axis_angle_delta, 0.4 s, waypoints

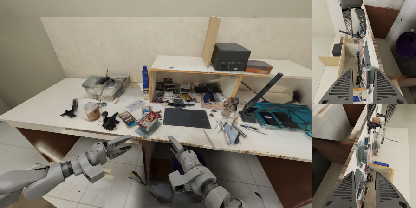R 430 -52 118, 89 35 -28, 21 23 95, 61. L 442 161 112, 60 -78 -17, -13 12 -98, 61. Base. Camera 52 25 633, 81 0 -59, 0 -100 0

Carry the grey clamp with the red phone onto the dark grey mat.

right position: 0.0 0.0 0.0
left position: 0.0 0.0 0.0
base: 2.0 -0.1 0.6
